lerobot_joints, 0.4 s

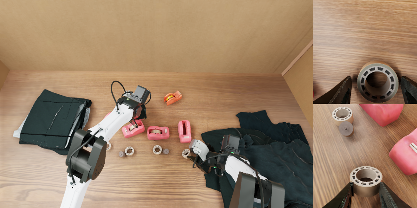R joints -16 97 39 -19 -47 -72, 296 -212 36, 35 65 -67, 87 -49 -2, 33. L joints -27 142 114 -45 -12 -32, 503 44 15, 36 6 -93, 13 -99 -2, 59. Camera 68 -48 889, 49 -1 -87, 0 -100 2
{"right_j1.pos": -16.1, "right_j2.pos": 97.5, "right_j3.pos": 38.6, "right_j4.pos": -18.9, "right_j5.pos": -47.0, "right_j6.pos": -72.2, "right_grip.pos": 36, "left_j1.pos": -27.1, "left_j2.pos": 141.7, "left_j3.pos": 114.1, "left_j4.pos": -45.5, "left_j5.pos": -12.1, "left_j6.pos": -31.5, "left_grip.pos": 65}

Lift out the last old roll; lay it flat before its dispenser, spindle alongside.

{"right_j1.pos": -16.8, "right_j2.pos": 98.6, "right_j3.pos": 40.8, "right_j4.pos": -20.5, "right_j5.pos": -47.0, "right_j6.pos": -73.5, "right_grip.pos": 50, "left_j1.pos": -27.1, "left_j2.pos": 141.8, "left_j3.pos": 114.8, "left_j4.pos": -46.1, "left_j5.pos": -12.1, "left_j6.pos": -31.5, "left_grip.pos": 39}
